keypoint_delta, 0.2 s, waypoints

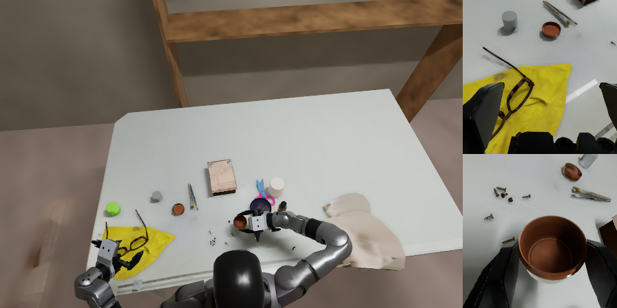R 13 980 358, -88 46 12, -9 -41 91, 48. L -348 899 246, 36 57 73, 91 -4 -42, 81. Camera 1050, -2 83 56, 100 2 0

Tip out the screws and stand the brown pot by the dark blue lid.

R524513487490480503508519493 L500500500
